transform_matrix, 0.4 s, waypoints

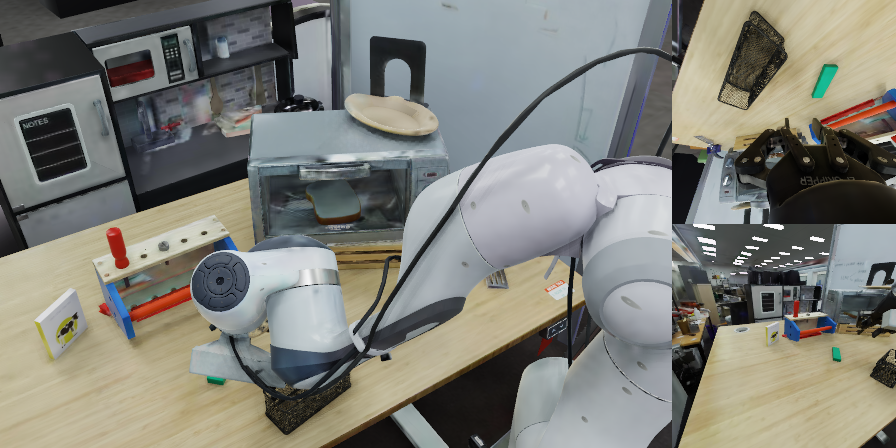R 469 136 121, 42 -38 -83, 75 65 8, 45. Camera -163 508 915, 59 -50 -63, -65 -76 0
matrix: -0.509 0.753 0.417 0.469 0.656 0.653 -0.379 0.136 -0.558 0.080 -0.826 0.121; gripper: 0.045

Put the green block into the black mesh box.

matrix: -0.575 0.763 0.295 0.491 0.686 0.646 -0.334 0.216 -0.446 0.011 -0.895 0.078; gripper: 0.051
